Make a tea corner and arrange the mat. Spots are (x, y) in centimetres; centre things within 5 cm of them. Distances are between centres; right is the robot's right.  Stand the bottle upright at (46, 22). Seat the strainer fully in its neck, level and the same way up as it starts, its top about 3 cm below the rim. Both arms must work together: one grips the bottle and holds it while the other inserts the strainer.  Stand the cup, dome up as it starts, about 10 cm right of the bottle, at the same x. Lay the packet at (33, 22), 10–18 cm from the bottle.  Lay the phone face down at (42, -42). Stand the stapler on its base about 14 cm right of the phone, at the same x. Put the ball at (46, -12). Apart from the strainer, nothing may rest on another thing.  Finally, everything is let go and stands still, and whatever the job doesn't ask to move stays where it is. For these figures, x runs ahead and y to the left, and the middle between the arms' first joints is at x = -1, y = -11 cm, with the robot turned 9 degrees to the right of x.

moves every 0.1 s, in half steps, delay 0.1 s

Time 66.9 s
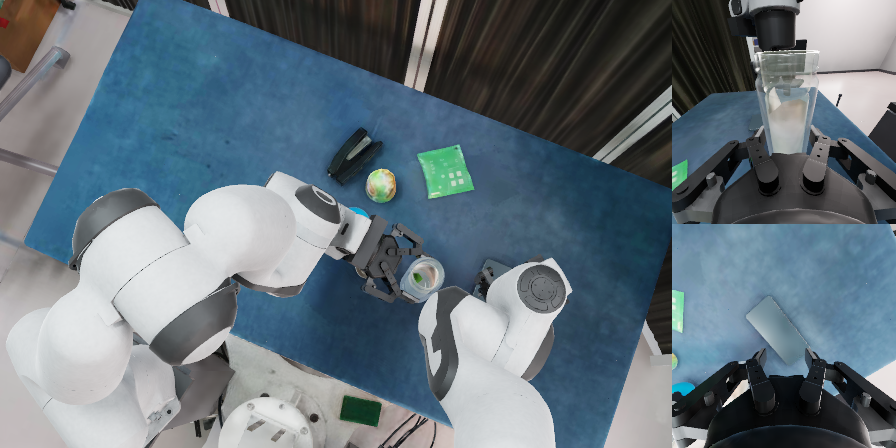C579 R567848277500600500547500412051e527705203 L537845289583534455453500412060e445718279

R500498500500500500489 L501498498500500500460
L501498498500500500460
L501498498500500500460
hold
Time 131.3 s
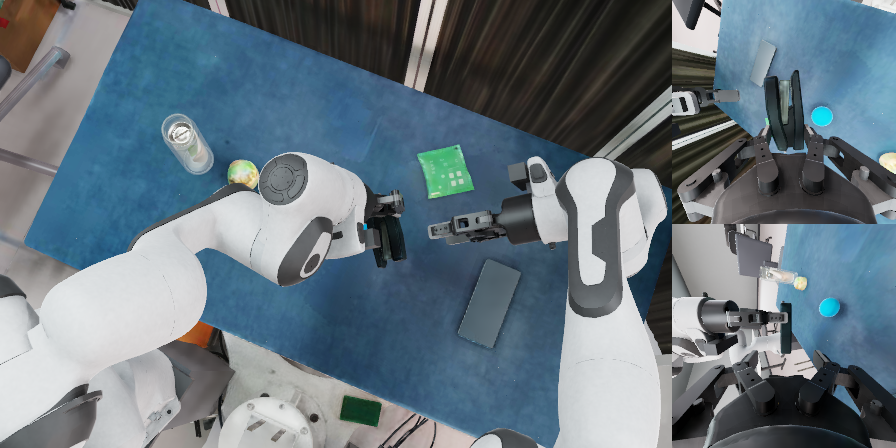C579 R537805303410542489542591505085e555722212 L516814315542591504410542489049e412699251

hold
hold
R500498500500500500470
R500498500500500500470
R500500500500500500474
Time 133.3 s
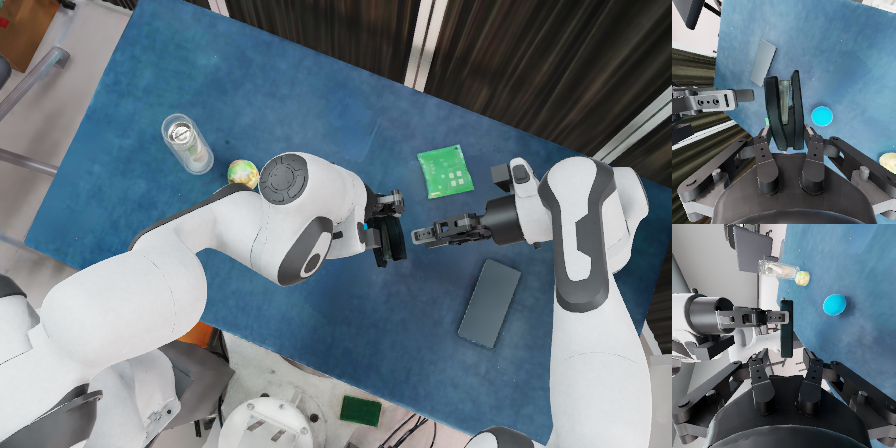C579 R529808303410541486541591504054e554722214 L516814315542591504410542489049e412699251

R465518496504508498500
R470514497506508499500
R474512498507508498500
R475510496507508498500
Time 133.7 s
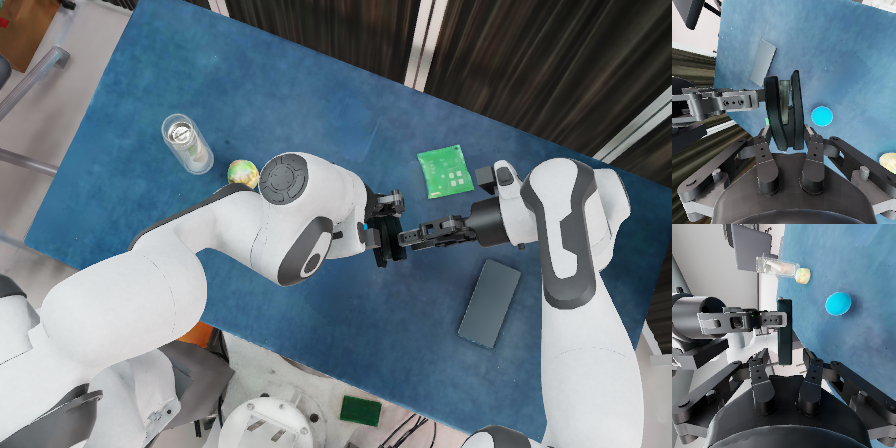C579 R525811302410540486540591503054e554722214 L516814315542591504410542489049e412699251

R475510496507506498500
R478508496508506496500
R478508496508506496500
R476508495508506496500
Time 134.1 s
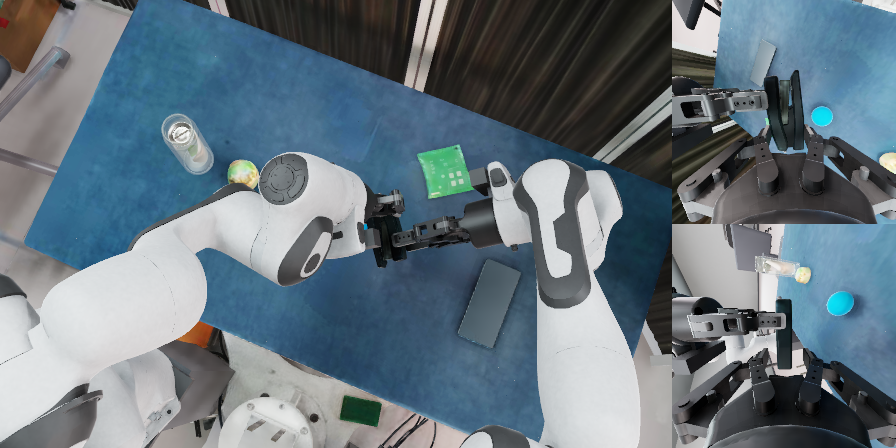C579 R523812302410540486540592503054e553722214 L516814315542591504410542489049e412699251

R481506496508506496500
R484506495508506496500
R490504497508508496500
R492502497508508496500
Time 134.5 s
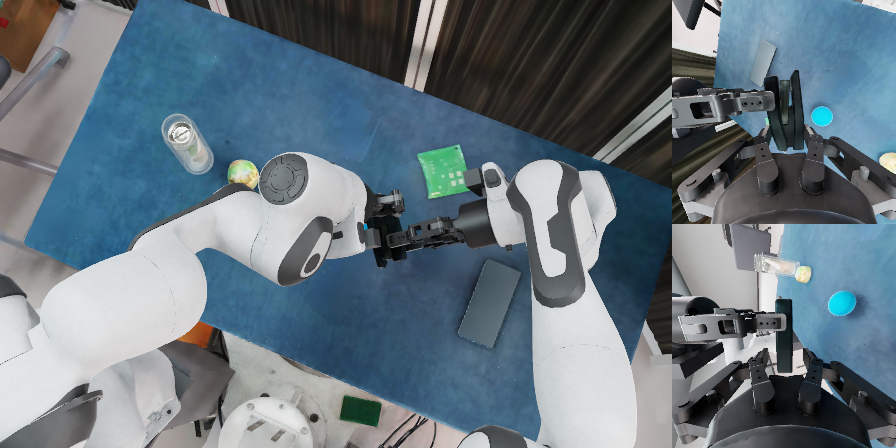C579 R521813302410540485540591503054e553722214 L516814315542591504410542489049e412699251

R492502497510506497500
R494502495510506497500
R495502494507506498500
R497502490
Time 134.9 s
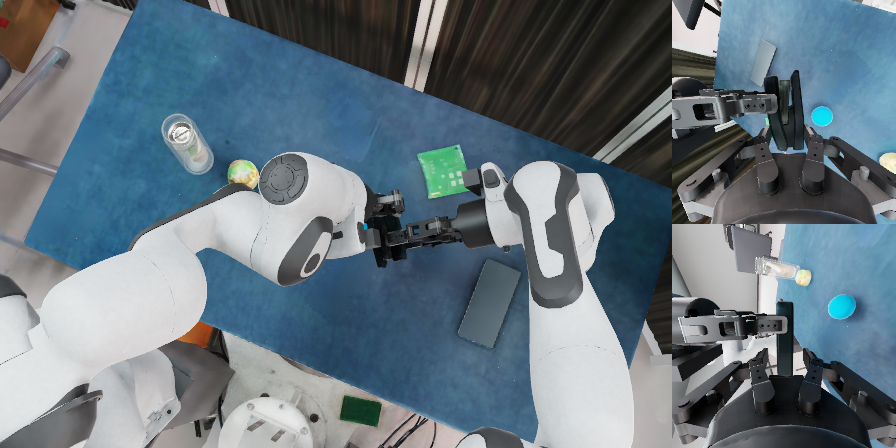C579 R520813303410541489541591505054e551720214 L516814315542591504410542489049e412699251

R502500491
R503500492
R504500498
hold
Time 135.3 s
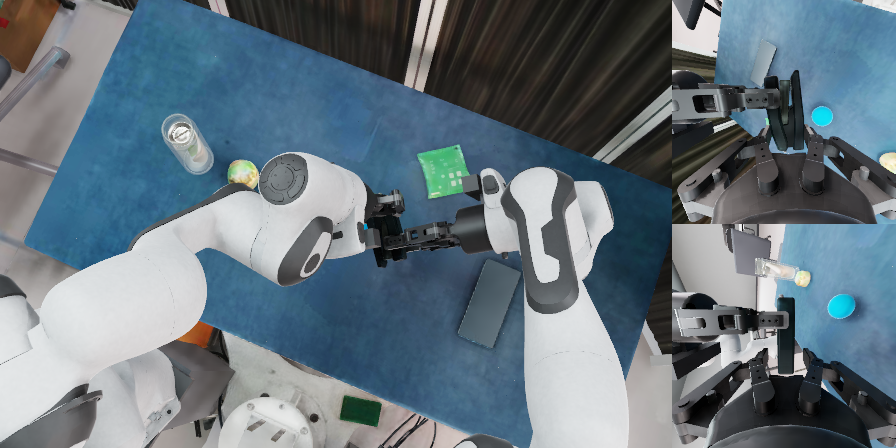C579 R520812301410543490542590505054e550718212 L516814315542591504410542489049e412699251

R499502504
R499502504
R499502504
R499502504
R499502504
R499502504
R499502504
R499502504
R499500504
R499500504
R501498506
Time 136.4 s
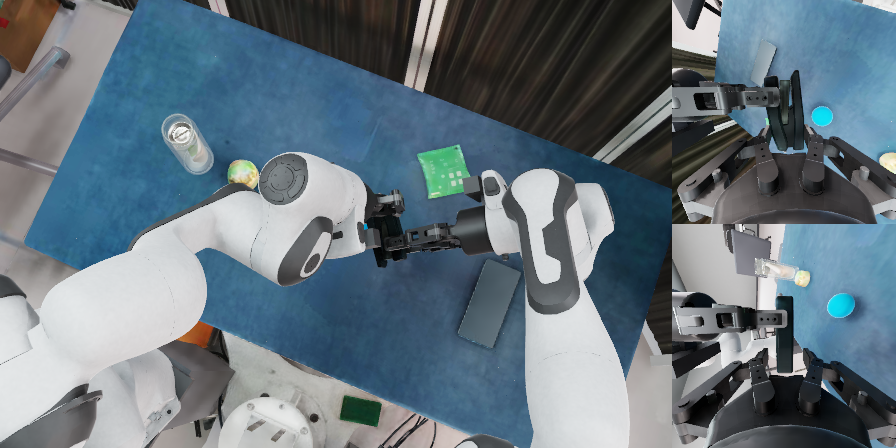C579 R520813301410542490542591505054e550719212 L516814315542591504410542489049e412699251

R501498506
R500498503
hold
hold
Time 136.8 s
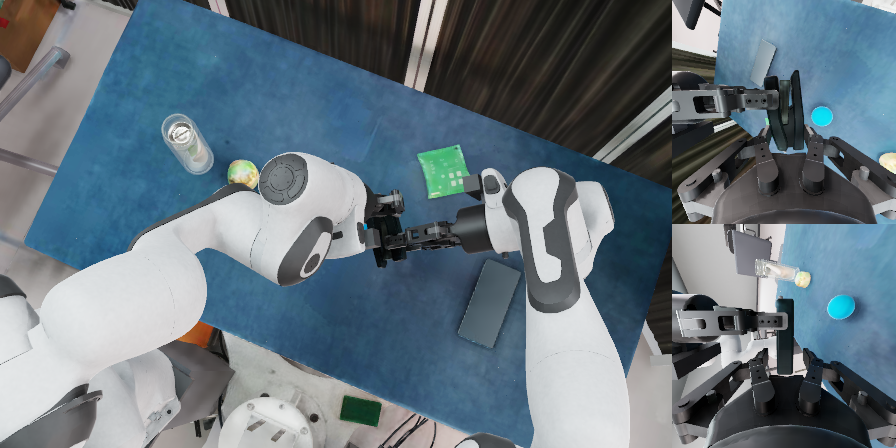C579 R520813302410542490542591505054e550719213 L516814315542591504410542489049e412699251

hold
hold
R501500498498498499460
R501500498498498499460
R501500498498498499460
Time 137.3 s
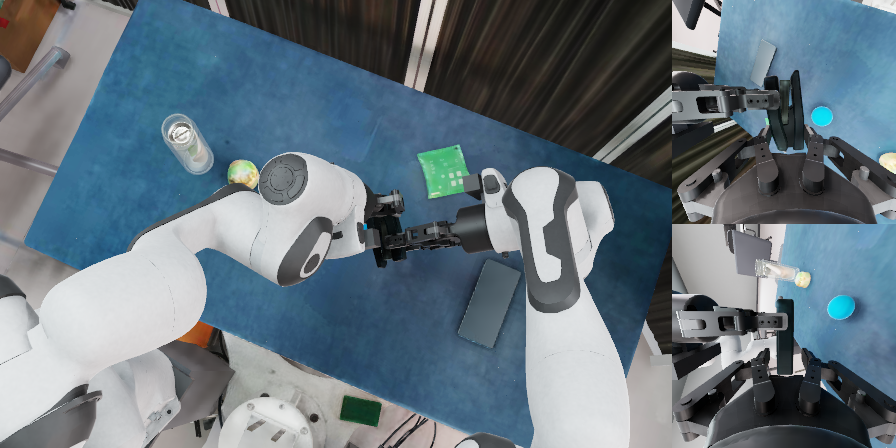C579 R520813302410542490542591506040e550719213 L516814315542591504410542489049e412699251

R500500497497498500460
R501500496497500500470
R502502497497500500476
R502500497498500499476
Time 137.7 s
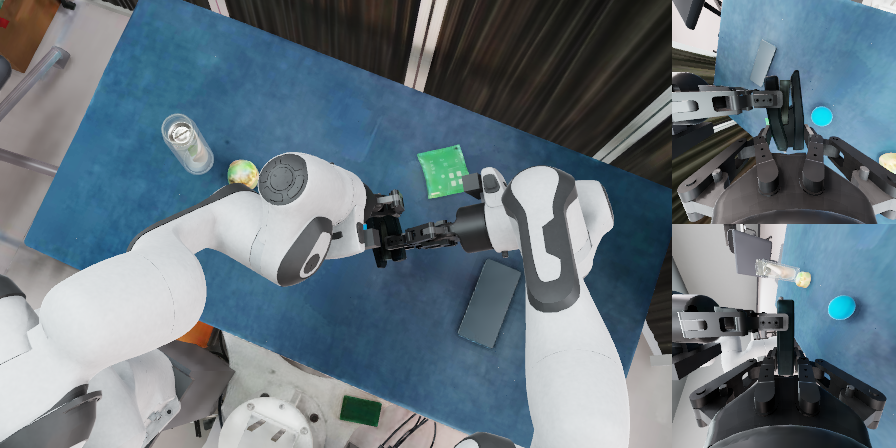C579 R520812302410542490542591505024e550719213 L516814315542591504410542489049e412699251

R502500497498500499476
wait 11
L502500501501500498524
L502500501501500498524
L502500501501500498524
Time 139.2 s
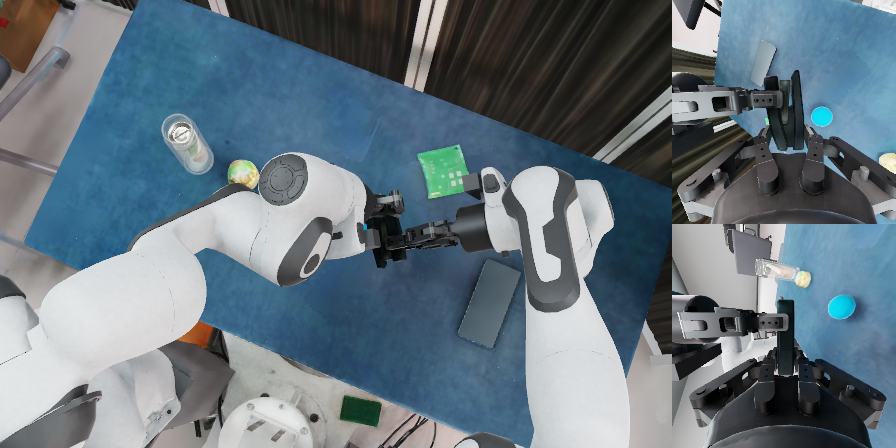C579 R521813301410542489542591505024e550719213 L515814315542591504410542489055e412699251

L503498500501500498517
R492494507 L501502498500500500509
R490494507 L501506498
R490494507 L500508497
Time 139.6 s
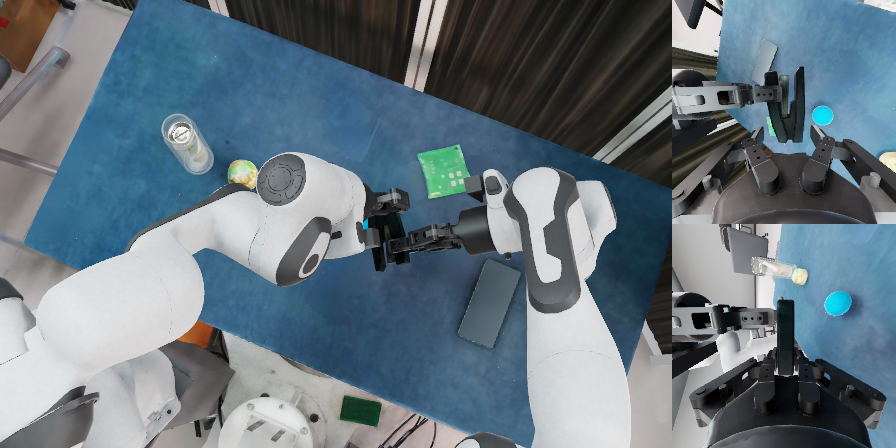C579 R522813301410543489543590504024e550719213 L516813315542590505410543489072e411699251

R490494507 L500508497
R491494508 L500508497
R492496507 L501508498
R496498505 L501508498
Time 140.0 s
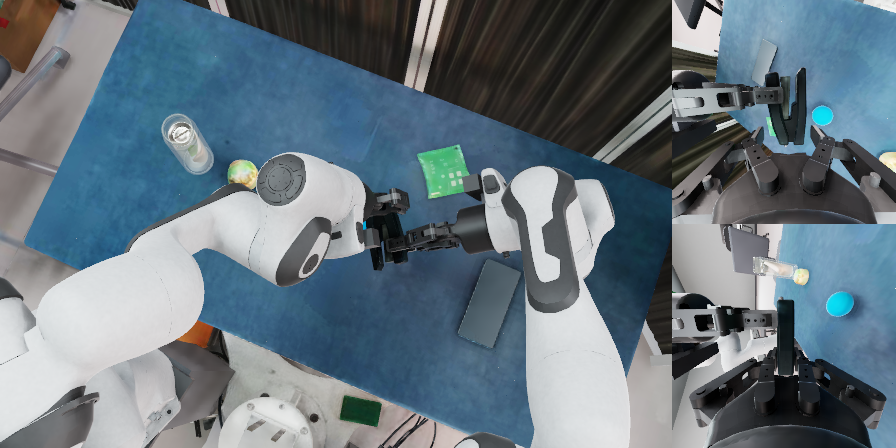C579 R520813301410542489542591504024e550719213 L516813315542591505410542489072e412699251

L501506498
L493486500
L486466499
R530494497500500497490 L480452500
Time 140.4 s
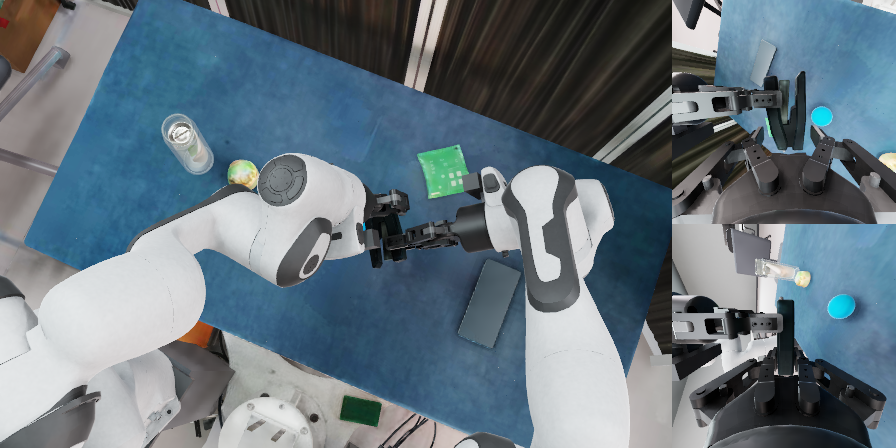C579 R520812302410542490542591505024e550719213 L516813315542591505410542489072e411699251

R558486496496500495490 L473442500
R572482494498500493490 L470444500498498503500
R588494479492502484490 L477464508497492508500
R595506464488500476490 L486484515496488512500
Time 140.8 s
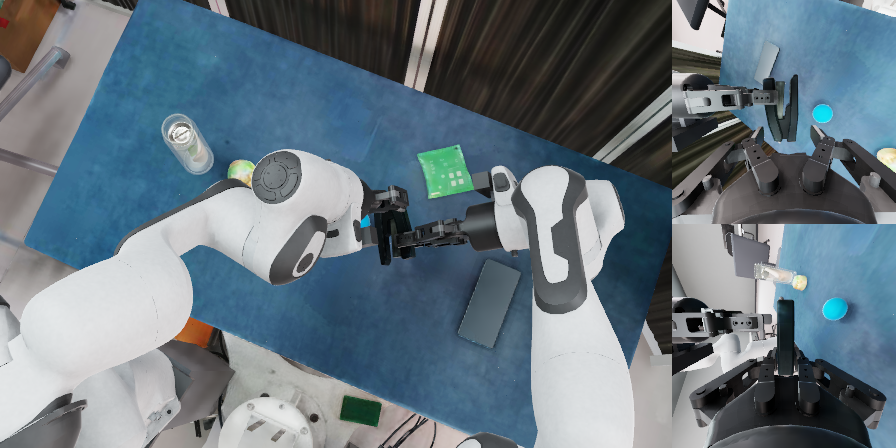C579 R527812303411545493544589505024e551719212 L514807316543590506410543488072e408699249

R592516454484500471490 L498500519495486514500
R588522446481502466490 L512516524494484515500
R586526445479506462490 L525530534492482517500
R578526449482506461490 L531538536494484515500
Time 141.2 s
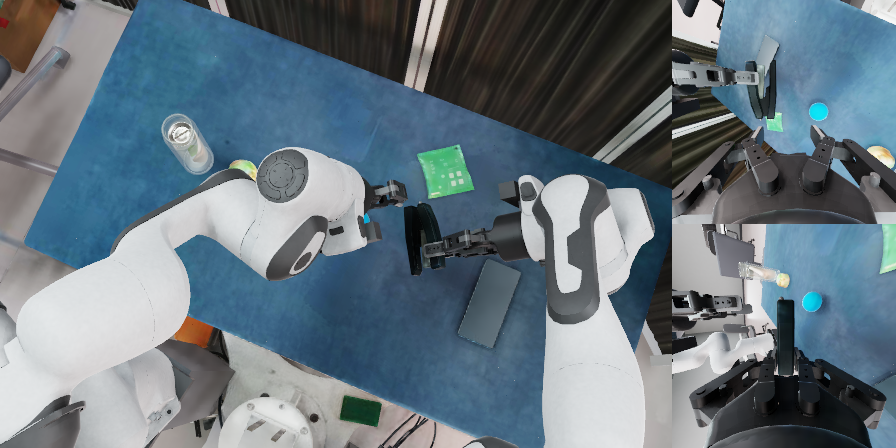C579 R540816298417555492556583500024e550717210 L514808317538592508410538481072e410699250

R579530444481508458490 L536544539495484516500
R580534440481510458490 L538548543495482516500
R574532441481510458490 L536542542496482515500
R576534439481512458490 L539542544496482515500
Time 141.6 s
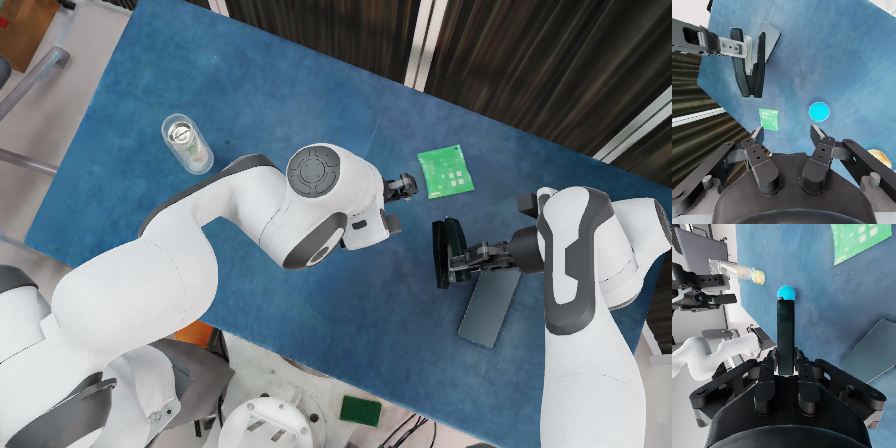C579 R551821292427568492569572493024e547715208 L519815321531595509409532474072e418701256

R580534437482512457490 L540544547496480515500
R574532441483512460490 L536540545496482515500
R578532439484512458490 L536542545496482515500
R581532438485514456490 L537544548498480516500
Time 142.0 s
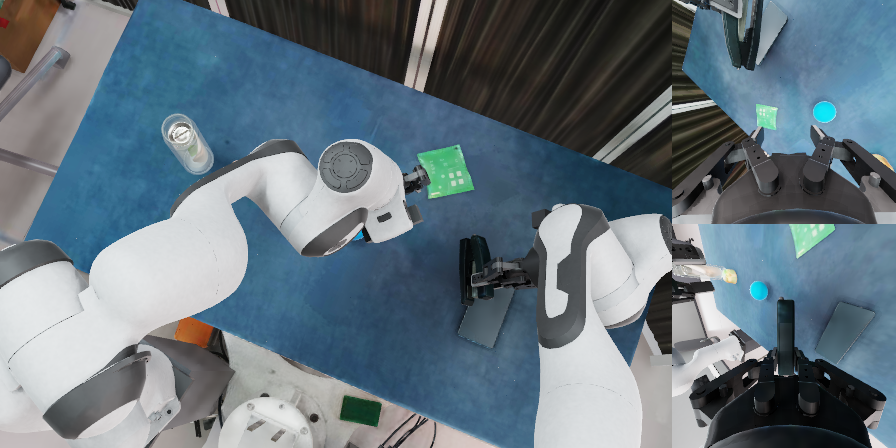C579 R561827286440579492579559486024e544712205 L524822325525596510410527466072e425704262

R576528442486512459490 L534540545498482516500
R577528440486514459490 L534542548498480516500
R580528440487514458490 L536542549498480516500
R575526444488514459490 L532540547501480516500
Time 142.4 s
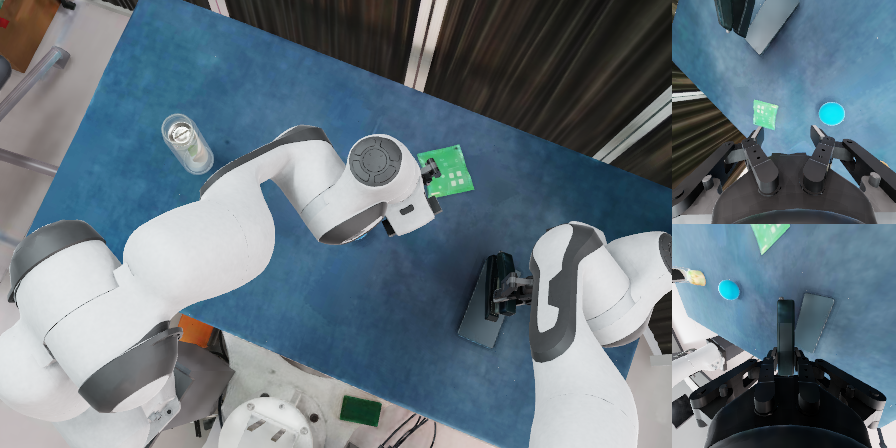C579 R572832279454588492587544479024e542710204 L528828329519598511412521458072e433708268

R578528443488516459490 L534542548501480516500
R579528442490516457490 L534544551502480517500
R575524446490514460490 L533540550502482517500
R576526445491516458490 L533540552502480517500
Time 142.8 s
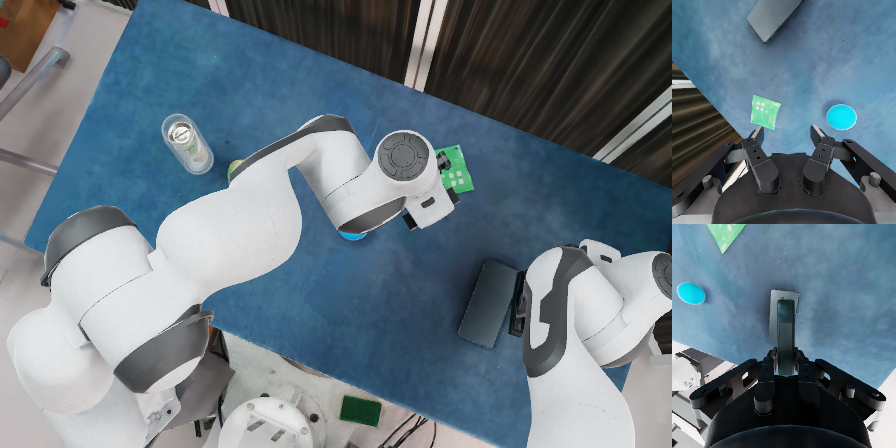C579 R583838272469595493592528471024e540709202 L533835333513599512415517450072e441713272

R578526446491516458490 L535542554504480518500
R573522450493516460490 L533538552505480516500
R564536455494514465490 L536542555505478516500
R557548460494512468490 L538548559507478518500
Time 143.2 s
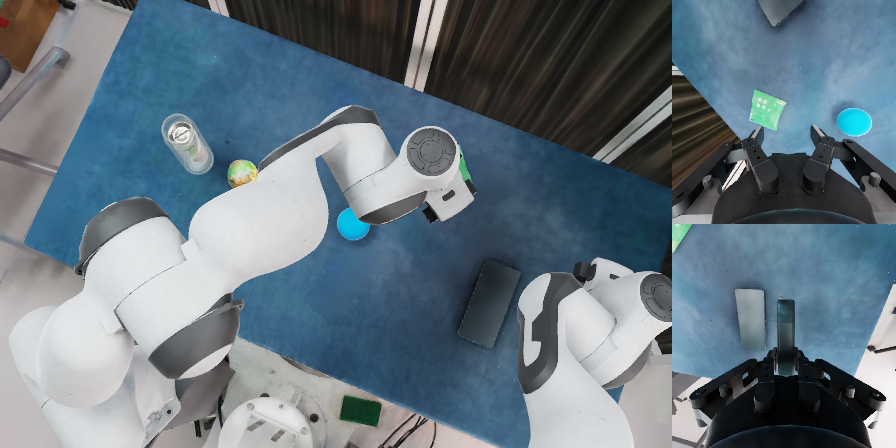C579 R593844266485599493593512464024e540709201 L538842337506599513419512443072e448719276

R543544470496510475490 L532538554505480516500
R530550483496506482490 L534540555507480518500
R520548493497504488490 L532538554508480516500
R517546500497504490490 L530534553508482516500
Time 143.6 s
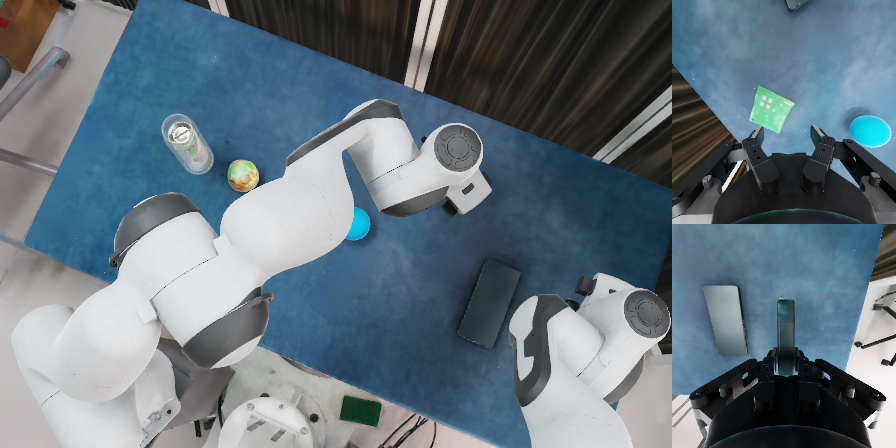C579 R597850262493599492592503462024e542710202 L542849341499599514423508436072e455727279

R516534502498504493490 L522522547508486513500
R516524502498502493490 L519518544508488513500
R516516502498502493490 L516512542507488510500
R516510502498502493490 L513508540507488510500
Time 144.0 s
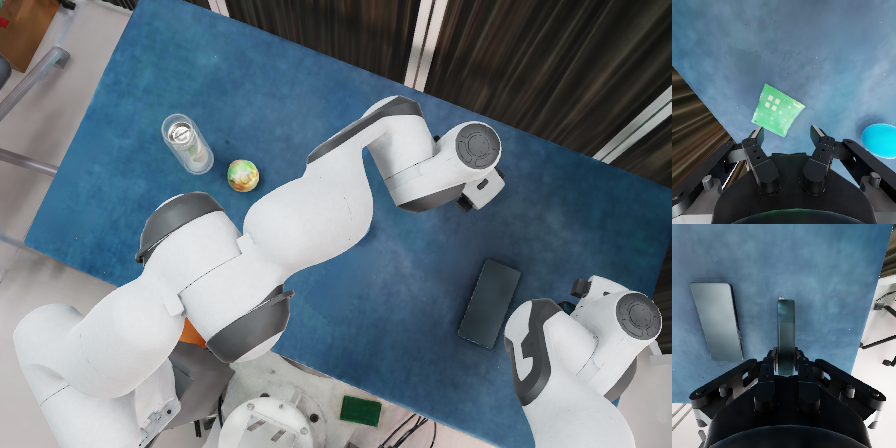C579 R597855262493599492592503461024e545711203 L546853344495599515427506432072e461733280

R516508502498502493490 L511508538507490510500
R516508502498502493490 L508506536507490510500
R517510500498502493490 L508506536507490510500
R517510500496502495490 L506506535507492510500
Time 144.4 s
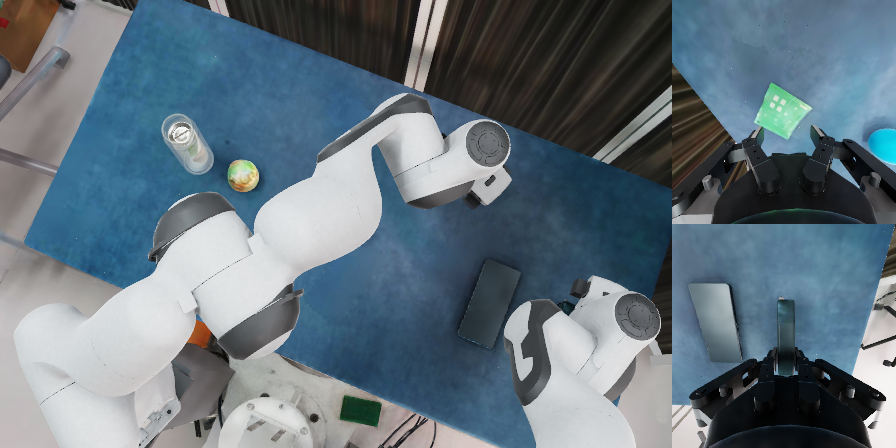C579 R597855262493600493592503461024e545712203 L548856346493599515429506430072e463737281

R516512502496502495490 L506504535507492510500
R516510502496502495490 L504500531507494508500
R518506503498502493490 L501496528507494508500
R518506503498502493490 L498492526507496508500
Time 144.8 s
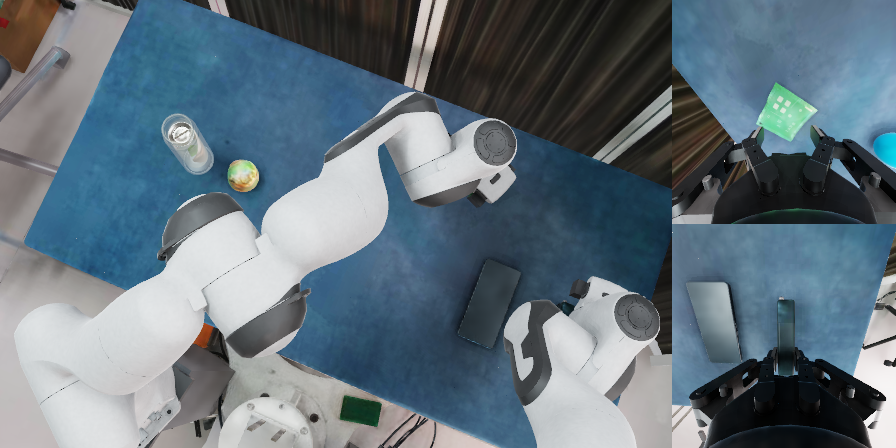C579 R597856262493599493592504461024e546712204 L549858347492598516430505429072e465740281

R518506503498502493490 L495490524507496508500
R515506504496502495490 L495488524505496506500
R510504503 L493488522505496506500
R508504503 L494490521504496505500
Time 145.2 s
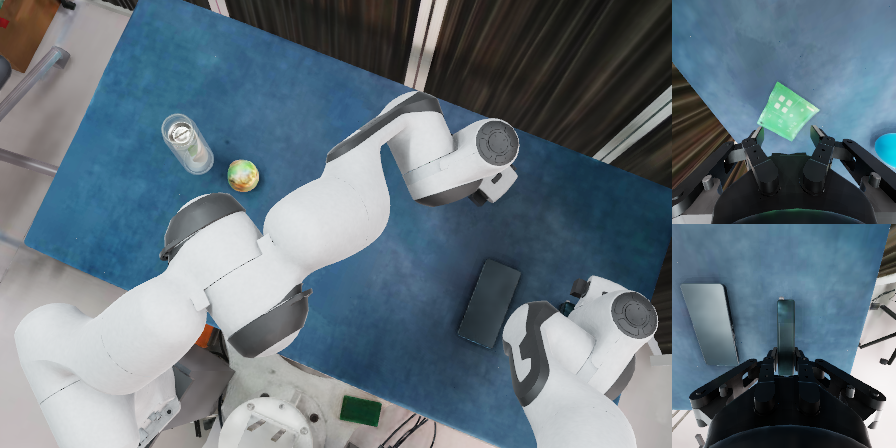C579 R598856262496600491592500460024e546712204 L549857348490598517431505428072e465741281

R504504501 L498494513
L500500507
L500502500
hold
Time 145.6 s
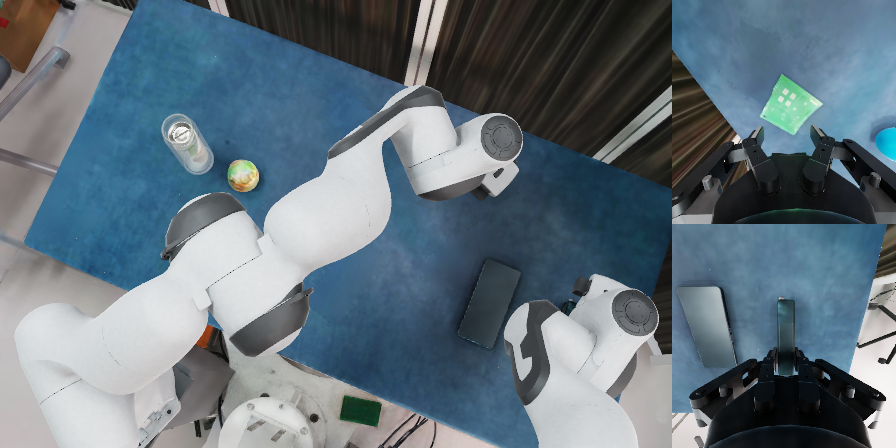C579 R599857262496600491592500460024e546713205 L549856350488598518432505427072e466742282

hold
hold
hold
hold
R498502499500498500540
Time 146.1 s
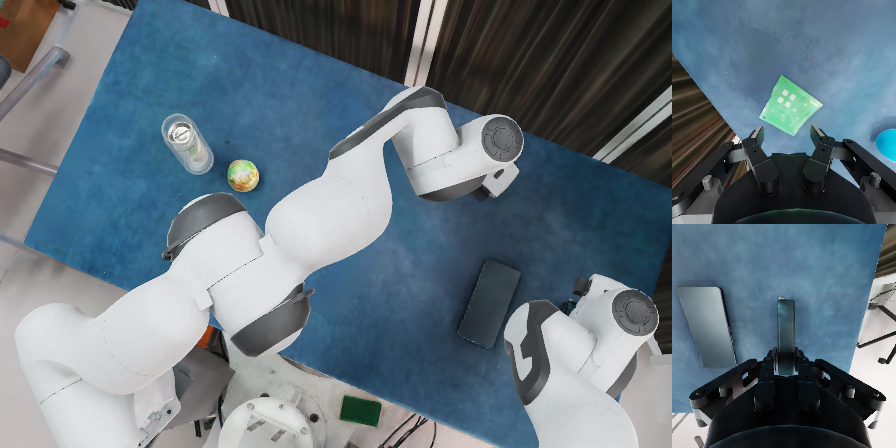C579 R599857262496600491592500460024e546713205 L549857350488598518432505427072e466742282

R498502499500498500540
R498500499500500500540
R500498500500500500540
R502494501500500500540
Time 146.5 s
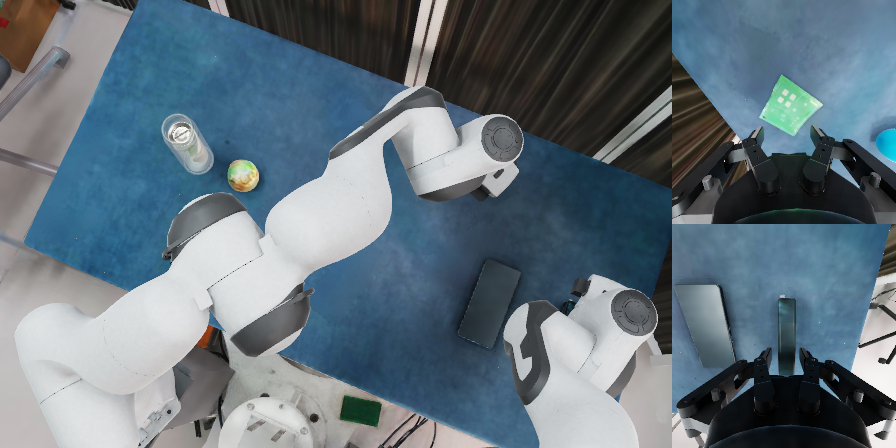C579 R599858262496599491592500460053e547713205 L549857350488598518432505427072e466742282

R502494501500500500532
R500494500500500500522
R498496499500500500513
R497496498
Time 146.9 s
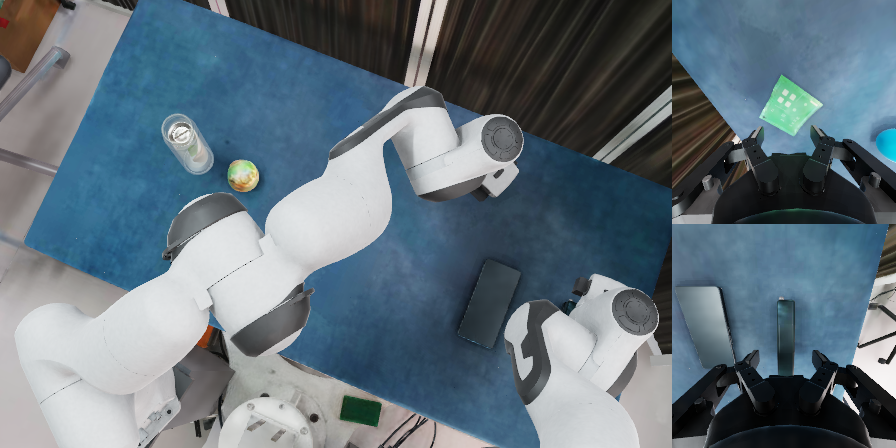C579 R599857262496600491592500460085e547713205 L549857350488598518432505427072e466742282

R497496498
R497496498
R497496498
R497496498
R497496498
R497496498
R497496498
R497474498
R497454498
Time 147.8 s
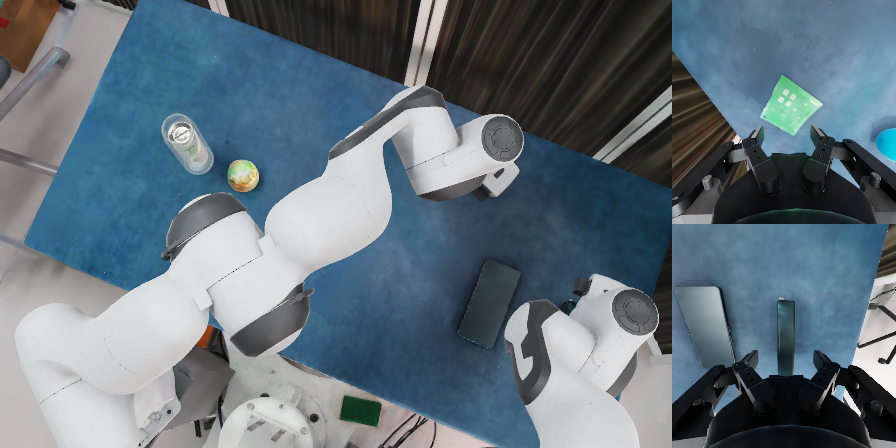C579 R599857262496599491592500460085e546712204 L549856350488598518432505427072e466742282

R496434499
R494424501
R494414501
R493408500
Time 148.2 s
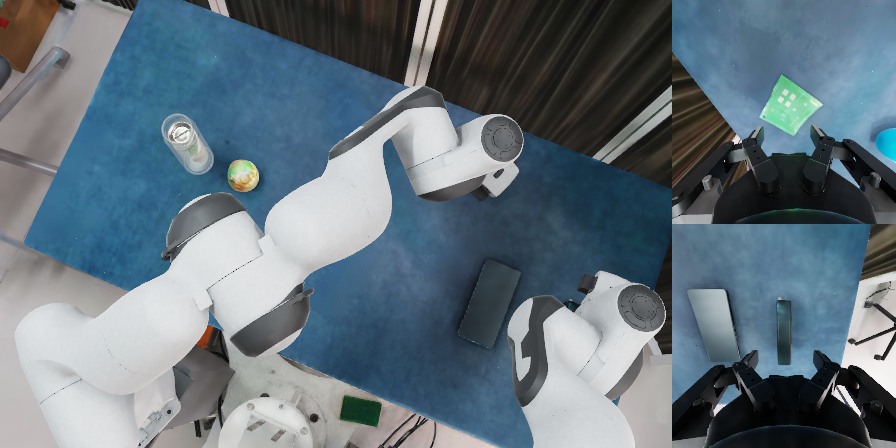C579 R600847262497599490591498459085e541709202 L549856350488598518432505427072e466742282

R494434498
R494460498503496502500
R495486496504496505500
R492502497504496505500
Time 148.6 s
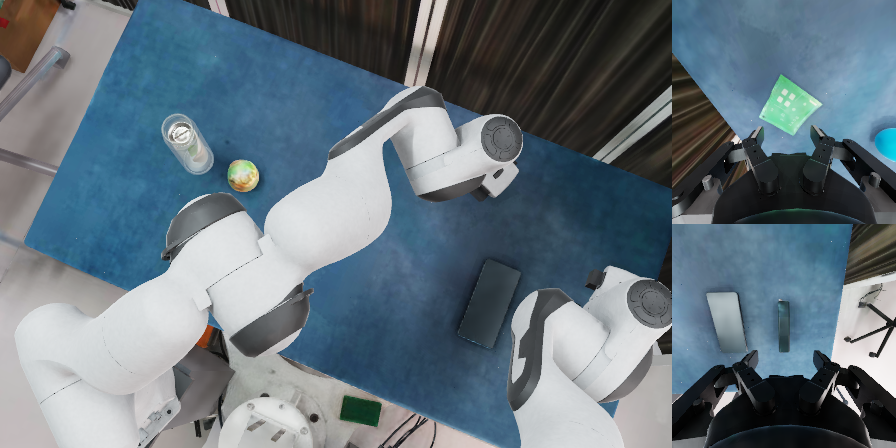C579 R600838263498599490591497459085e535706199 L548856350488598518432505427072e466742282

R494508498504498505500
R494508498504498505500
R497506500
R499504502
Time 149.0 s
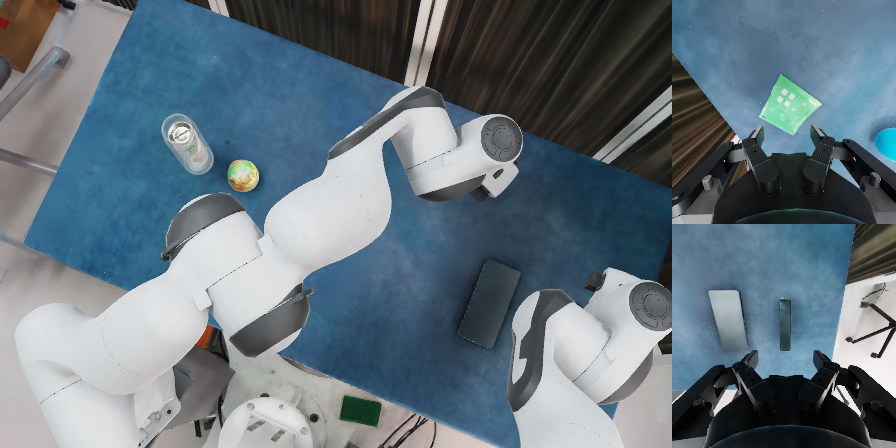C579 R599839262496599490592500460085e535706199 L548856350488598518432505427072e466742282

R500504503
R502502504
R502502504
R502502504
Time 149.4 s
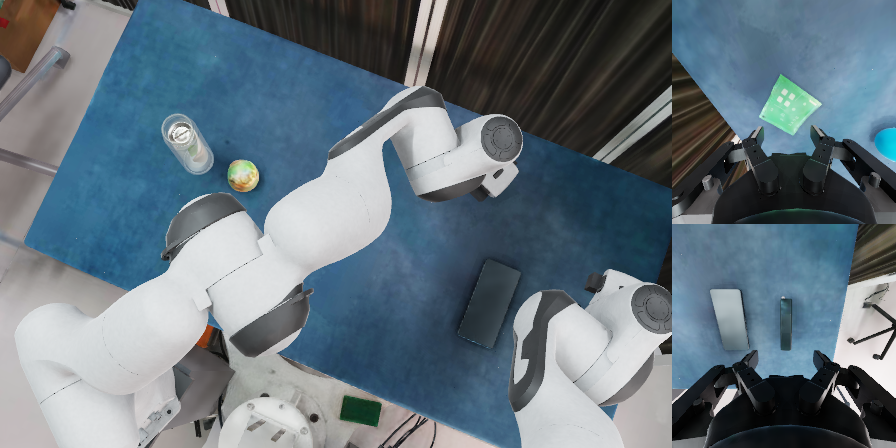C579 R599839262496599491592500460085e535706199 L548856350488598518432505427072e466742282

R502502504
R503502502
R503502502
R503502502
R503502502
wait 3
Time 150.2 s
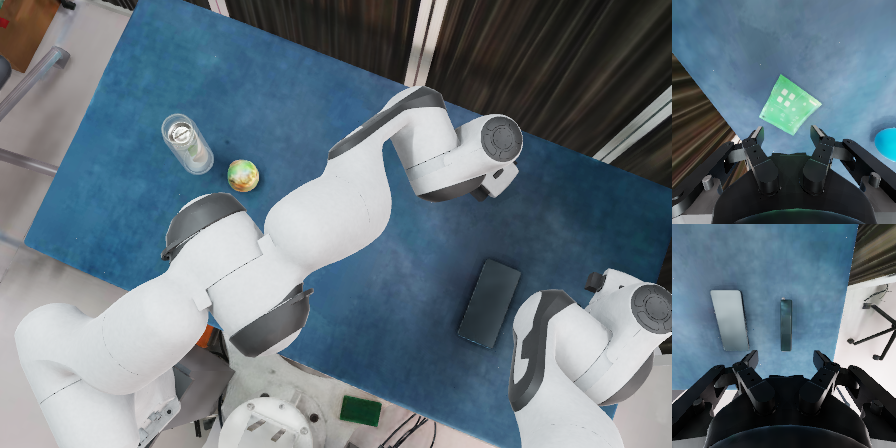C579 R599839262496600491592500460085e535706199 L549856350488598518432505427072e466742282

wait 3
L508510503500502500460
L515520506500502500460
L523526510500502500460
L529528514502500501460
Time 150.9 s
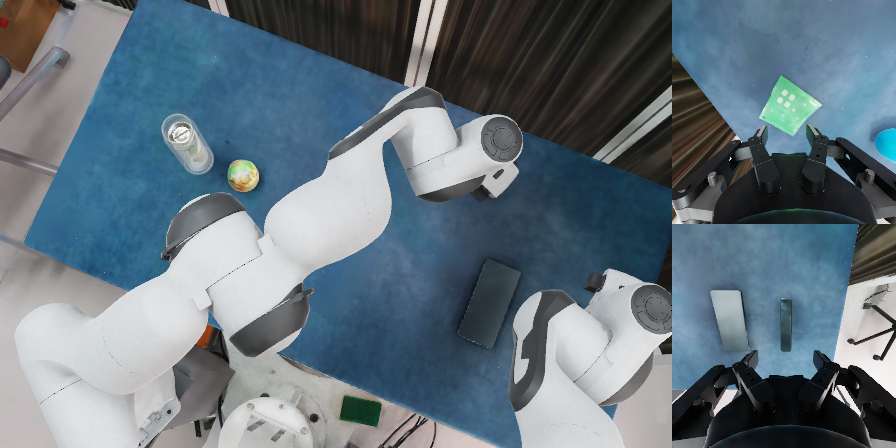C579 R599839262496600491592500460085e536706199 L549857349488598517431505427051e466742282

L537526518502500501460
L540522520502500501460
L537520518502500501467
L531518516500500503476
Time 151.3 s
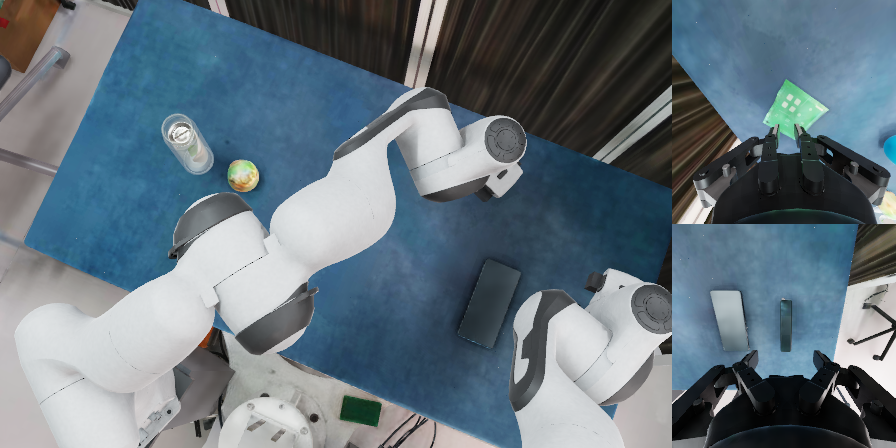C579 R599839262496600491592500460085e536706199 L552859351489598518431506428015e467746283

L522520511500500503485
L517520508499498504494
L510518503
L507514498
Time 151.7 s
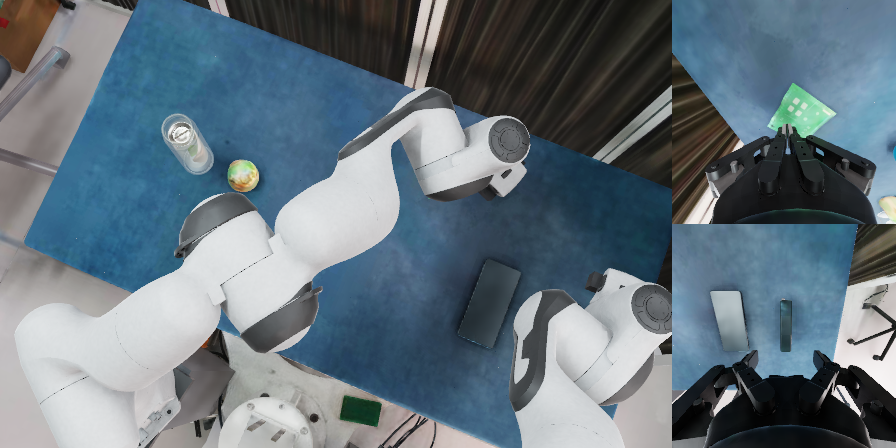C579 R599839262496600491592500460085e536706199 L554861351490598519431506428002e468748283

L501512488
L497510480
L491512468
L484512458
